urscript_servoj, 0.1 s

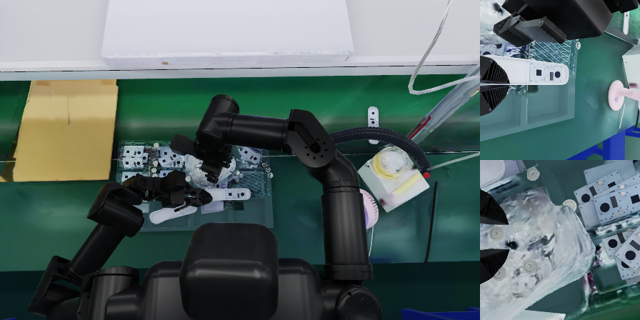R joints 79 -179 -74 -77 -112 75 -10, 398 53 62, 1 2 -100, 94 -34 0, 28. L joints 1 43 -13 -136 2 41 -71, 308 79 82, 0 -77 -64, -100 0 0, 1. Camera 18 -12 1161, 36 -1 -93, -2 -100 1
servoj([1.3804, -3.1300, -1.2915, -1.3394, -1.9470, 1.3011, -0.1815]) # right
rq_move(178) # right
servoj([0.0213, 0.7554, -0.2308, -2.3755, 0.0322, 0.7140, -1.2412]) # left
rq_move(253) # left

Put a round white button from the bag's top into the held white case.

servoj([1.3803, -3.1264, -1.2924, -1.3431, -1.9467, 1.3002, -0.1799]) # right
rq_move(190) # right
rq_move(255) # left
